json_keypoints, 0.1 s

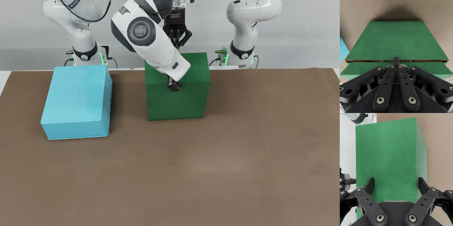R 404 35 236, -43 32 -84, 90 4 -44, 88. L 309 29 249, 37 2 -93, -5 100 0, 0. Camera 1052 -30 889, -59 4 -81, 4 100 2
{"right": {"points": [455.8, -3.0, 336.8, 355.9, 33.5, 259.5, 452.1, 37.3, 211.7]}, "left": {"points": [264.2, 26.3, 360.8, 308.1, 38.8, 249.4, 309.0, 18.9, 249.3]}}

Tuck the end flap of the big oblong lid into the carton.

{"right": {"points": [453.9, -3.2, 337.3, 355.6, 33.8, 258.5, 451.6, 37.3, 212.4]}, "left": {"points": [262.0, 28.4, 358.4, 307.0, 40.9, 247.4, 308.0, 20.9, 247.3]}}
